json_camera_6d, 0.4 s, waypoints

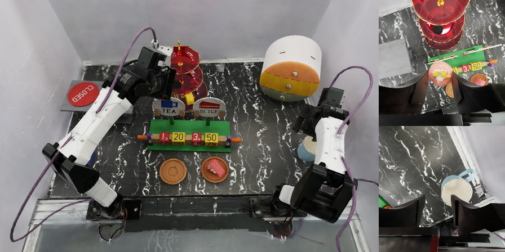R 440 27 903, 28 9 96, 85 44 -29, 59. L -92 -123 821, 20 -25 95, 96 24 -14, 46. Camera 940, -2 -51 -86
{"right": {"position": [0.440, 0.027, 0.903], "rotation": [0.452, -0.891, -0.044, 0.848, 0.444, -0.290], "gripper": 0.059}, "left": {"position": [-0.092, -0.123, 0.821], "rotation": [0.195, -0.937, -0.289, 0.960, 0.243, -0.142], "gripper": 0.046}}

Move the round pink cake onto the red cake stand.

{"right": {"position": [0.441, 0.027, 0.903], "rotation": [0.452, -0.891, -0.044, 0.848, 0.444, -0.290], "gripper": 0.060}, "left": {"position": [-0.071, -0.233, 0.893], "rotation": [0.257, -0.899, -0.354, 0.909, 0.349, -0.227], "gripper": 0.040}}
